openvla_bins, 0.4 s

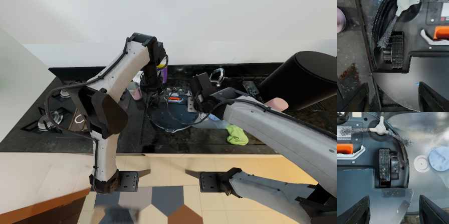R 145 -36 502, 9 -7 99, 99 7 -8, 57. L -82 -108 526, -4 43 90, 99 10 0, 57. Camera 581, 1 -49 -87

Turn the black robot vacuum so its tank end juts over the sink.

127 127 140 128 128 128 146 128 132 139 129 128 128 146
